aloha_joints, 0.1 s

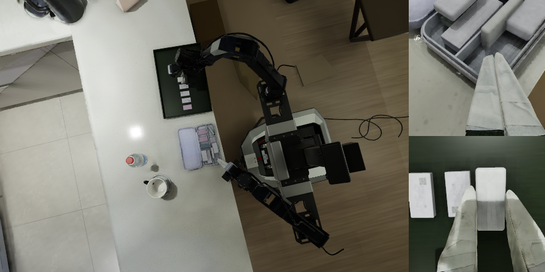R joints -26 123 -62 1 10 -18, 402 -492 38, 45 -4 -89, -9 -100 0, 21. L joints -51 147 -41 -83 0 3, 315 -58 21, 56 -72 -40, -79 -62 0, 0. Camera 389 -92 1234, -2 -9 -100, -97 23 0
[-0.896, 2.560, -0.722, -1.450, 0.001, 0.055, 0.00, -0.453, 2.149, -1.080, 0.009, 0.169, -0.318, 0.21]

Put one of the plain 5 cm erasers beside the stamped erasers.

[-0.894, 2.566, -0.713, -1.434, -0.006, 0.057, 0.00, -0.471, 2.164, -1.092, 0.010, 0.184, -0.347, 0.15]
